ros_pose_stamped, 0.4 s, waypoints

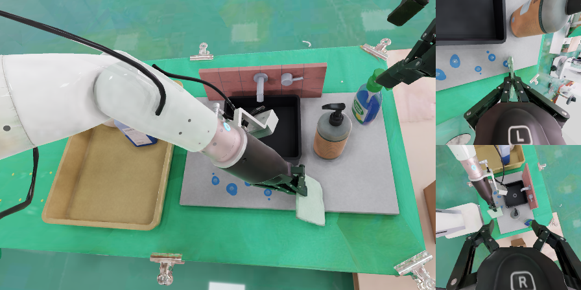R 435 -124 377, 11 42 -90, 97 -24 1, 96. L 344 -36 86, 1 -51 -86, 0 -86 51, 5. Camera 142 -2 700, 43 22 -88, 11 -98 -19
right_pose: {position: {x: 0.4347, y: -0.1238, z: 0.3773}, orientation: {x: -0.767, y: -0.602, z: -0.178, w: 0.136}}
right_gripper: {position: 0.0955}
left_pose: {position: {x: 0.3442, y: -0.0357, z: 0.0859}, orientation: {x: 0.965, y: 0.003, z: 0.004, w: 0.264}}
left_gripper: {position: 0.0052}

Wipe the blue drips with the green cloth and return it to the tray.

right_pose: {position: {x: 0.4346, y: -0.1237, z: 0.3772}, orientation: {x: -0.767, y: -0.602, z: -0.177, w: 0.136}}
right_gripper: {position: 0.0958}
left_pose: {position: {x: 0.3519, y: 0.0240, z: 0.0837}, orientation: {x: 0.966, y: 0.009, z: 0.004, w: 0.260}}
left_gripper: {position: 0.0000}
